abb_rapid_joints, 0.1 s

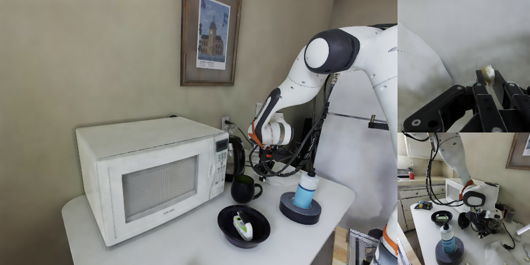R joints -22 31 -16 -122 18 153 -35, 448 -356 52, 2 -1 -100, 30 96 0, 18. Camera 173 548 544, 59 -76 -28, -78 -62 4
MoveAbsJ [-21.6,30.5,-15.9,-122.3,18.3,152.9,-35.0], vmax, fine, tool0;
g_MoveTo 17.9;

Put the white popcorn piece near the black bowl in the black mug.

MoveAbsJ [-13.1,16.1,-20.4,-129.3,10.0,144.9,-25.1], vmax, fine, tool0;
g_MoveTo 18.3;
